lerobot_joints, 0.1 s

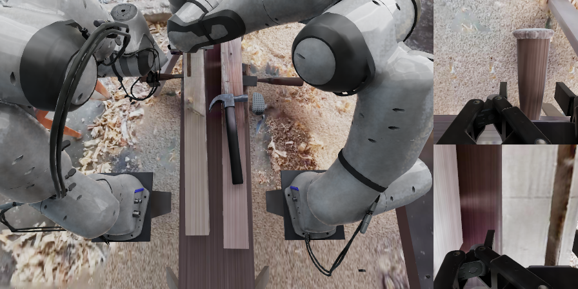R joints 17 36 23 -101 -20 134 48, 522 77 74, 1 0 -100, -2 100 0, 89. L joints -31 19 16 -143 -17 161 89, 449 224 8, -1 0 -100, 100 -1 -1, 63. Camera -11 -13 888, 21 1 -98, -1 -100 -1
{"right_j1.pos": 17.3, "right_j2.pos": 36.3, "right_j3.pos": 23.3, "right_j4.pos": -101.2, "right_j5.pos": -20.1, "right_j6.pos": 134.3, "right_j7.pos": 47.8, "right_grip.pos": 100, "left_j1.pos": -31.4, "left_j2.pos": 19.4, "left_j3.pos": 15.5, "left_j4.pos": -143.1, "left_j5.pos": -16.6, "left_j6.pos": 160.7, "left_j7.pos": 88.7, "left_grip.pos": 70}

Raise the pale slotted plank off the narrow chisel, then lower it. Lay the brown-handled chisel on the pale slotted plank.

{"right_j1.pos": 17.2, "right_j2.pos": 36.3, "right_j3.pos": 23.4, "right_j4.pos": -101.2, "right_j5.pos": -19.9, "right_j6.pos": 134.2, "right_j7.pos": 47.6, "right_grip.pos": 96, "left_j1.pos": -31.4, "left_j2.pos": 19.4, "left_j3.pos": 15.5, "left_j4.pos": -143.1, "left_j5.pos": -16.6, "left_j6.pos": 160.7, "left_j7.pos": 88.7, "left_grip.pos": 66}
